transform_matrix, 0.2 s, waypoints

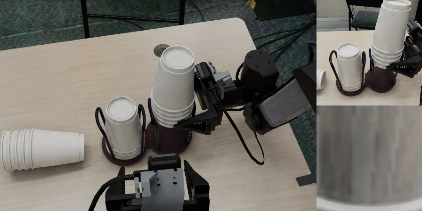R 358 -41 116, -6 100 -2, 100 6 0, 87. L 156 38 262, 95 -10 -28, -10 -100 1, 94. Camera -94 82 819, 55 -11 -83, -19 -98 0
right matrix: 0.004 0.998 -0.060 0.358 0.020 0.060 0.998 -0.041 1.000 -0.005 -0.019 0.116; gripper: 0.087
left matrix: 0.282 -0.099 0.954 0.156 -0.023 -0.995 -0.097 0.038 0.959 0.005 -0.283 0.262; gripper: 0.094

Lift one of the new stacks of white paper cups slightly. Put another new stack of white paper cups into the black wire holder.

right matrix: 0.007 0.999 -0.054 0.359 0.025 0.053 0.998 -0.042 1.000 -0.008 -0.024 0.072; gripper: 0.084
left matrix: 0.279 -0.095 0.956 0.156 -0.014 -0.995 -0.095 0.039 0.960 0.013 -0.279 0.262
